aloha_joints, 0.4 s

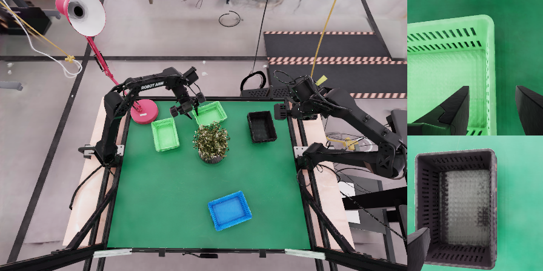R joints -47 57 58 -68 3 38, 160 -325 190, 31 23 -92, 10 -97 -21, 78. L joints 43 128 101 -61 31 112, 225 73 75, -37 -39 -84, -39 89 -24, 30. Camera -251 7 922, 40 2 -92, 1 -100 -1
[0.742, 2.238, 1.757, -1.058, 0.545, 1.952, 0.39, -0.827, 0.988, 1.007, -1.194, 0.044, 0.666, 0.99]

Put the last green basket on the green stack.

[0.714, 2.258, 1.707, -0.971, 0.545, 1.920, 0.00, -0.827, 0.988, 1.007, -1.194, 0.044, 0.666, 1.00]
